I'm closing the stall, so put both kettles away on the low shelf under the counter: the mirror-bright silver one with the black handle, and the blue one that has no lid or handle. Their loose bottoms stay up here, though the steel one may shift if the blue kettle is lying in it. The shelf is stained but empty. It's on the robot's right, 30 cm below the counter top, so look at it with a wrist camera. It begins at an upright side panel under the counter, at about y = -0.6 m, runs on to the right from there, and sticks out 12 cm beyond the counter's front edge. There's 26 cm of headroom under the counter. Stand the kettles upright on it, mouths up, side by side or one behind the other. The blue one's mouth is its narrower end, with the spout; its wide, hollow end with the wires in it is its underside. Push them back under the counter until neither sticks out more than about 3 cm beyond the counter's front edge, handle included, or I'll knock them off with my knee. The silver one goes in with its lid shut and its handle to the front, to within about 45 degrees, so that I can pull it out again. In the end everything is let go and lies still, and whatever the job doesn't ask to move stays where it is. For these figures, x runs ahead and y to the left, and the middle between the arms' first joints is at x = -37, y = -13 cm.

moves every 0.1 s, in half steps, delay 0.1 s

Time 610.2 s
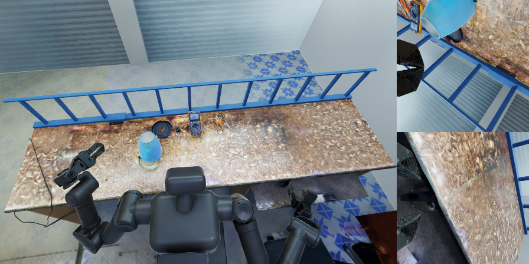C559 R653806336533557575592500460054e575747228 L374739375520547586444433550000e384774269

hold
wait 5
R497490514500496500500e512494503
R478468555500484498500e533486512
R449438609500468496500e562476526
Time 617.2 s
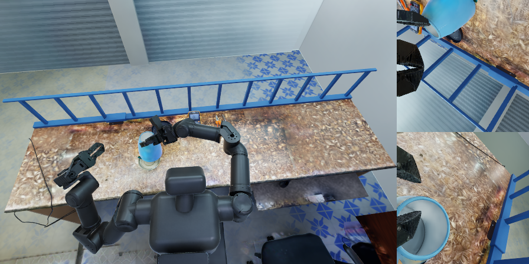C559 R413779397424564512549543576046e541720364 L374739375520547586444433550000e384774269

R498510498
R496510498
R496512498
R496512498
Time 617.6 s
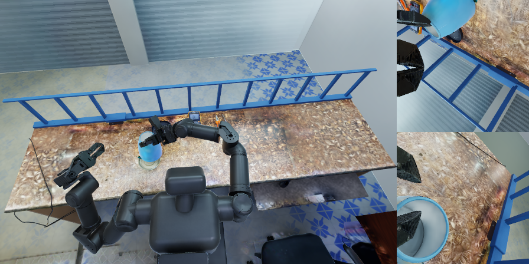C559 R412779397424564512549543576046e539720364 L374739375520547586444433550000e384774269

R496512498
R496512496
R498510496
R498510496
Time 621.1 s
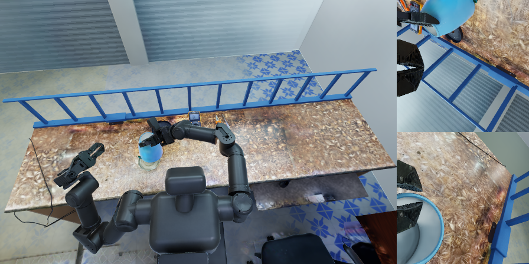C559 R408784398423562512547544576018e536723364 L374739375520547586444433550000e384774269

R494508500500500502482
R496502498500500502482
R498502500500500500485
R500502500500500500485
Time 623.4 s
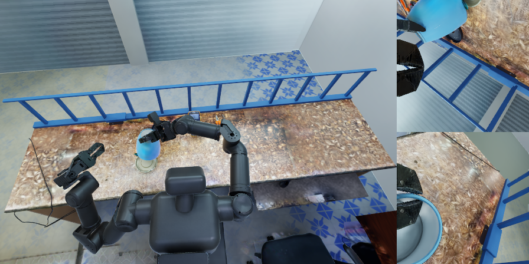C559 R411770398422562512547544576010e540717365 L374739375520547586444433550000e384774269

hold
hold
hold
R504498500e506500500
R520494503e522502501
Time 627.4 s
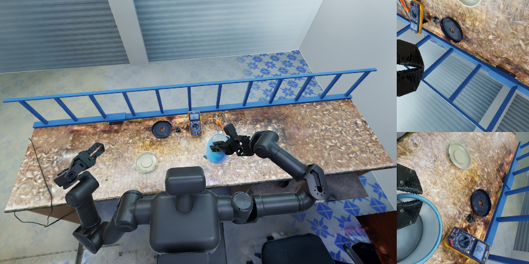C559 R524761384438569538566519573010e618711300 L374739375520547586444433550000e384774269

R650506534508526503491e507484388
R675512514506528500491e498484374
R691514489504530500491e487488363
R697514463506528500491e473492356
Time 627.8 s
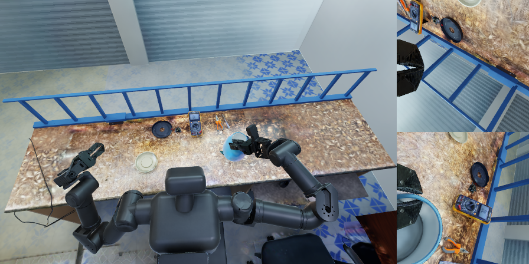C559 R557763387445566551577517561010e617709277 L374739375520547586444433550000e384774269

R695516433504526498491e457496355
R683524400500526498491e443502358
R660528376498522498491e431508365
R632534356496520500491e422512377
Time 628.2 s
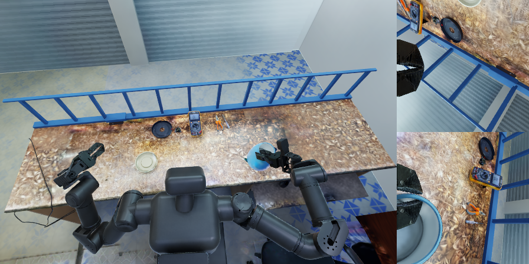C559 R593768368454567558585515550010e607709251 L374739375520547586444433550000e384774269

R602536348494518502491e415514390
R572538348492514503491e416516408
R547536363492512505491e423516427
R526532383493510508491e432514443
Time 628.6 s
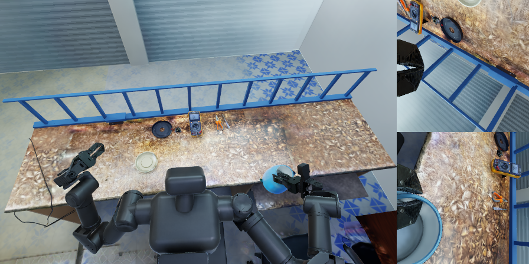C559 R609776338458570558589519542010e593711232 L374739375520547586444433550000e384774269

R512524413496506506491e446510460
R503514448e467506478
R499504482e485504491
hold
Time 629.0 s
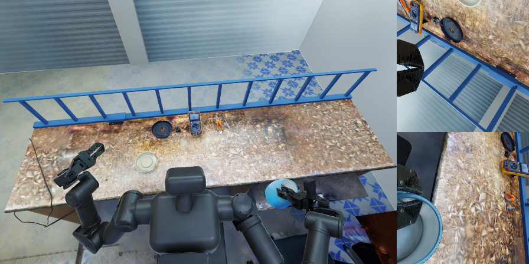C559 R610780326458570558589522539010e585713226 L374739375520547586444433550000e384774269

hold
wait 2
R506504500500502500491e500506500
R530514500504506498491e500524500
R560530500510512497491e500548502
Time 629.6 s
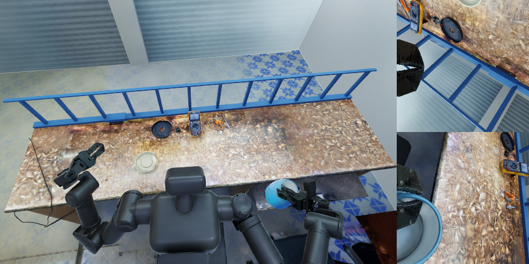C559 R613781325459570559590521538010e584717226 L374739375520547586444433550000e384774269

R582548499516518497491e500574506
R588572498516520499491e499594512
R584598496514522501491e499608522
R570622501512520503491e498616534
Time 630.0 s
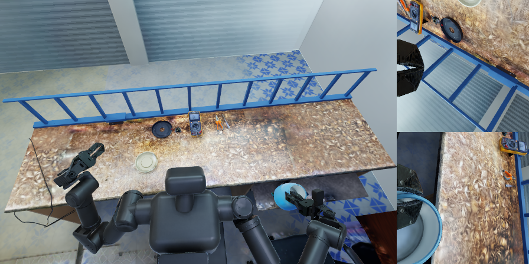C559 R630796323470565570595516527010e584732228 L374739375520547586444433550000e384774269

R546642507510514505491e497618548
R517654517507510509491e496614558
R490656529503504510491e496606568
R469650540499498510491e495594572
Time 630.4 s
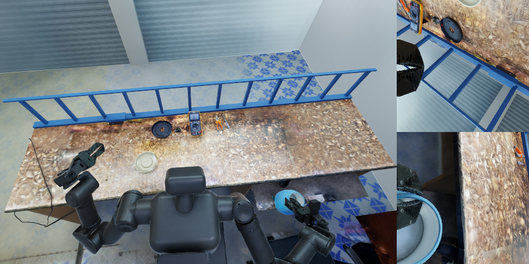C559 R636828323472563573596519520010e583753238 L374739375520547586444433550000e384774269

R455630547499496510491e495578570
R451604547499494508491e496560562
R457576539500492506491e497544550
R472542528500494504491e498526532
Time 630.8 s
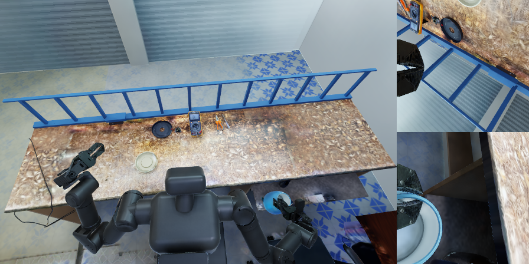C559 R627851330466563570594525524010e582766249 L374739375520547586444433550000e384774269

R491512517e499510514
R499498508
hold
hold
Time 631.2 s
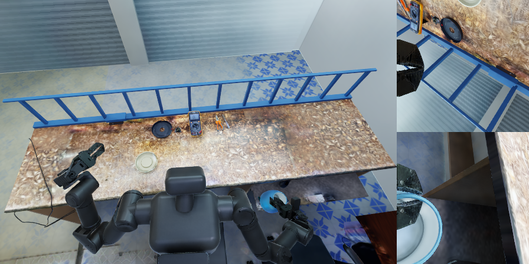C559 R625853332465562570594525525010e582769253 L374739375520547586444433550000e384774269

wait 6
R499502512
R496504524
R494506532
R494506532
R494506530
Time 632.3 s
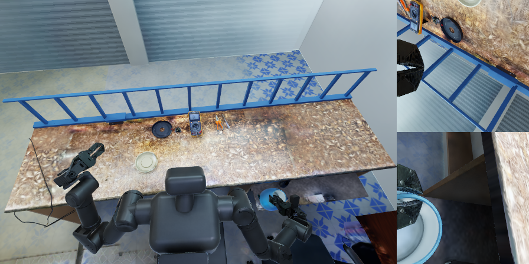C559 R625854337465562570594525525010e583770254 L374739375520547586444433550000e384774269

R494506530
R494506530
R494504532
R494506532
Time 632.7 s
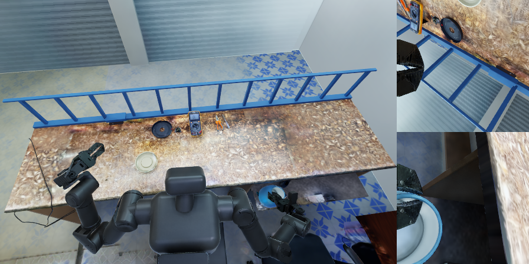C559 R624855342465562570594525525010e583771257 L374739375520547586444433550000e384774269

R494506530
R494506528
R494506528
R494506530
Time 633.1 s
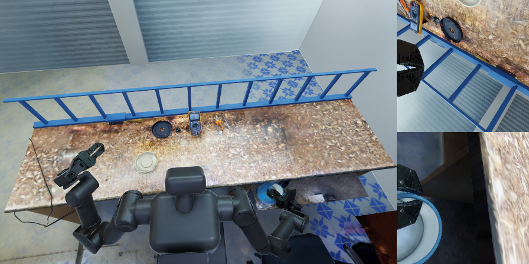C559 R623856348465562570594525525010e584772260 L374739375520547586444433550000e384774269

R494504532
R495504522
R495504522
R494506526
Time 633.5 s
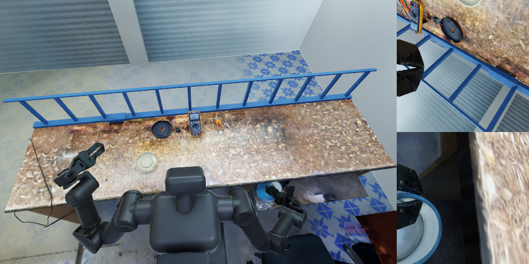C559 R622856353465562570594525525010e584773263 L374739375520547586444433550000e384774269

R494504532
R494502530
R494502528
R494504530
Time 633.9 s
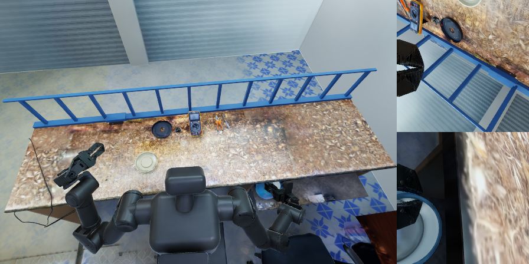C559 R621857358465562570594525525010e585774266 L374739375520547586444433550000e384774269

R494504532
R496502524
R497504522
R497510522
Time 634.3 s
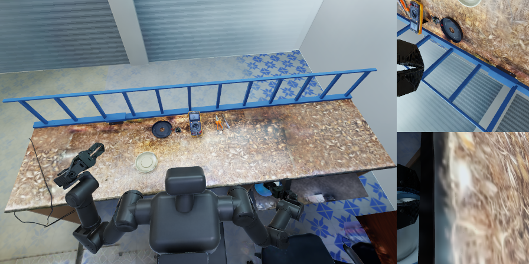C559 R621857363465562570594525525010e585775269 L374739375520547586444433550000e384774269

R496512524
R496510524
R496508524
R496508524
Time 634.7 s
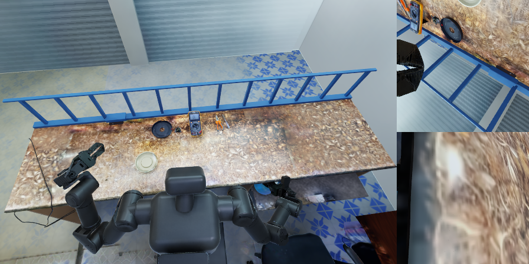C559 R620859367465562570594525525010e586776273 L374739375520547586444433550000e384774269

R497506514
R497502508
R500502502500500500527
R500502502500500500527
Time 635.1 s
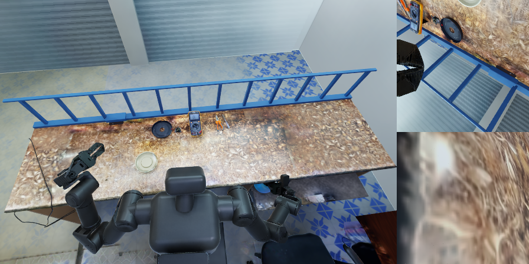C559 R620859369465562570594525525013e586776274 L374739375520547586444433550000e384774269

R498504498500502500522
R498508494498502500509
R496508494
R498504496
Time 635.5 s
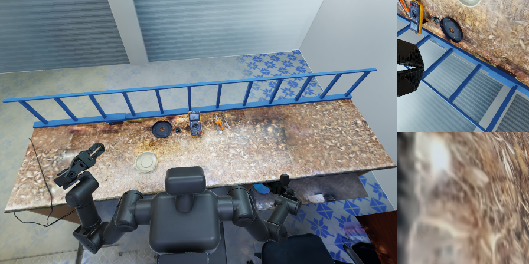C559 R620859370465562571594525525035e586776274 L374739375520547586444433550000e384774269

R498504498
hold
R507488480
R516472465
R523464455
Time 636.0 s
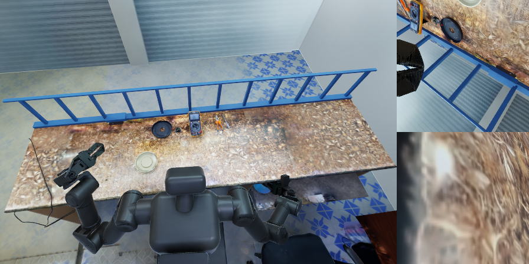C559 R621857366465562570594525524035e586775271 L374739375520547586444433550000e384774269

R523462455
R523462451
R521460449
R512452437
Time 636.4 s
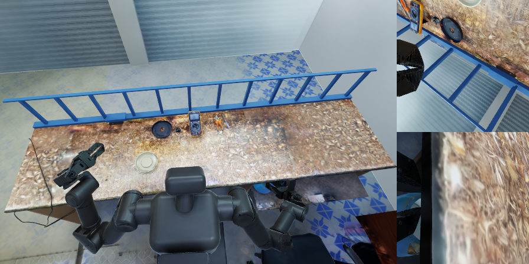C559 R625849357465562570594525525035e586771262 L374739375520547586444433550000e384774269

R503444426
R498440414
R496436408
R494430415
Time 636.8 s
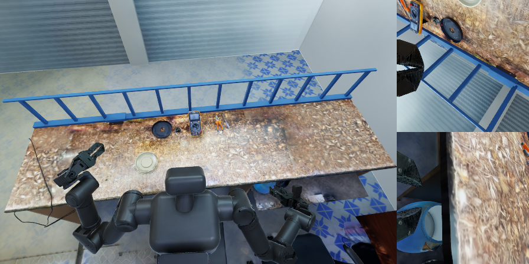C559 R625836342465562571594525525035e583765249 L374739375520547586444433550000e384774269

R493426425
R487414451
R484408469
R479398489
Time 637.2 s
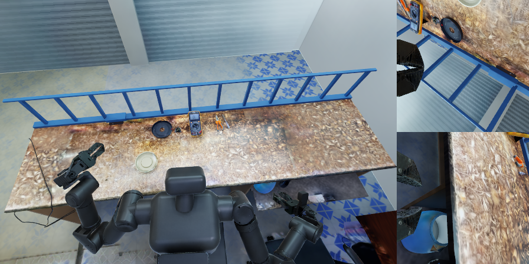C559 R622819332465562570594525524035e579757237 L374739375520547586444433550000e384774269

R478396495e499448462
R488436499e504462476
R498484494
hold
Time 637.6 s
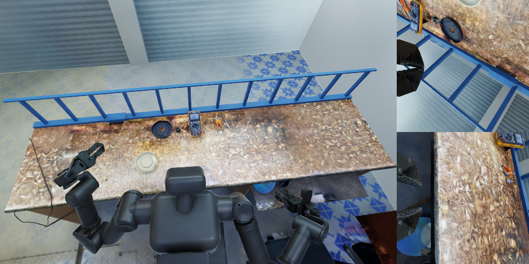C559 R619806332466562570594525524035e578751232 L374739375520547586444433550000e384774269

hold
hold
R500498502500500500540 L500500500500500500540
R500498500500500500540 L500500500500500500540
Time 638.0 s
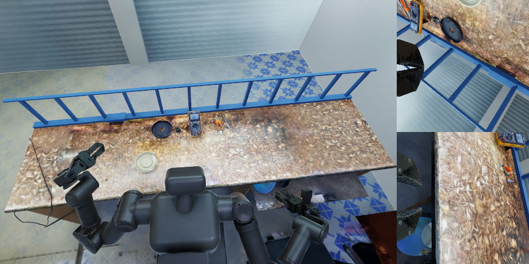C559 R619806332466562570594525524043e578751232 L374739375520547586444433550007e384774269

R500498500500500500540 L500500500500500500540
R500498500500500500533 L500500500500500500540
R500500500500500500521 L500500500500500500540
R500500500500500500512 L500500500500500500540
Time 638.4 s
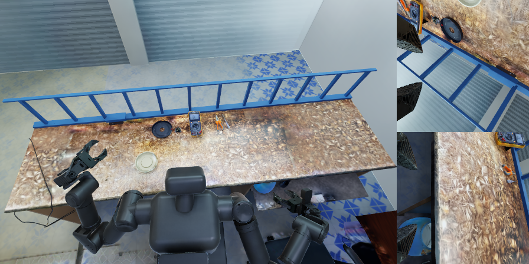C559 R619806332465562570594525524090e578751232 L374739375520547586444433550061e384774269

R500500500500500500505 L500500500500500500533
L500500500500500500521
L500500500500500500510
hold
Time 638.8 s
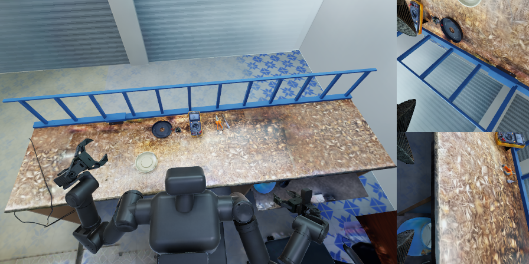C559 R619806332465562570594525524095e578751232 L374739375520547586444433550095e384774269

hold
hold
hold
hold
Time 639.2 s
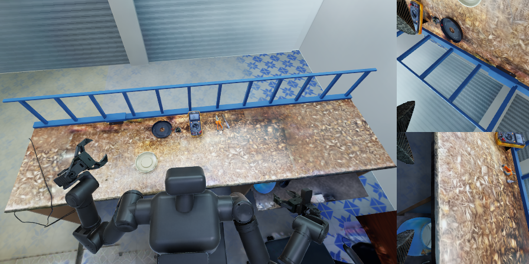C559 R619806332465562570594525524095e578751232 L374739375520547586444433550095e384774269

hold
hold
hold
hold
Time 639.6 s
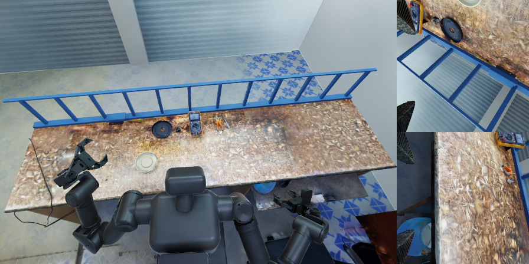C559 R619806332465562570594525524095e578751232 L374739375520547586444433550095e384774269

hold
hold
hold
hold
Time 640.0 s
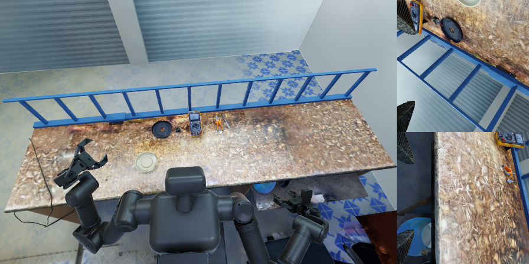C559 R619806332465562570594525524095e578751232 L374739375520547586444433550095e384774269

done
